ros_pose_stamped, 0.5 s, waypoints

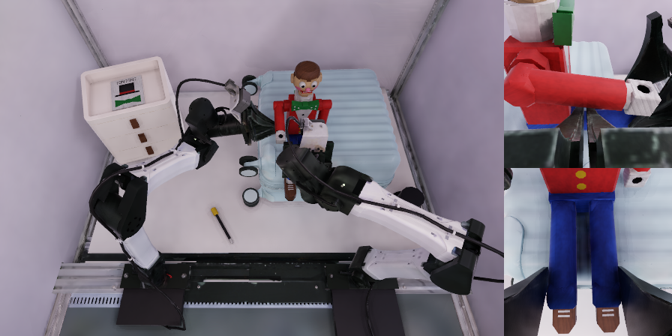R 247 -129 278, 90 0 -44, 0 -100 0, 67. L 315 -64 332, 2 -99 14, -100 -2 3, 0. Camera -198 -24 971, 52 4 -85, 1 -100 -4
right_pose: {position: {x: 0.2473, y: -0.1294, z: 0.2777}, orientation: {x: 0.848, y: 0.000, z: 0.530, w: 0.001}}
right_gripper: {position: 0.0672}
left_pose: {position: {x: 0.3154, y: -0.0641, z: 0.3320}, orientation: {x: 0.474, y: -0.452, z: 0.532, w: 0.536}}
left_gripper: {position: 0.0000}

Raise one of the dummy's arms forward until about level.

right_pose: {position: {x: 0.2466, y: -0.1289, z: 0.2774}, orientation: {x: 0.847, y: 0.001, z: 0.532, w: 0.002}}
right_gripper: {position: 0.0269}
left_pose: {position: {x: 0.3065, y: -0.0655, z: 0.3386}, orientation: {x: 0.465, y: -0.454, z: 0.539, w: 0.536}}
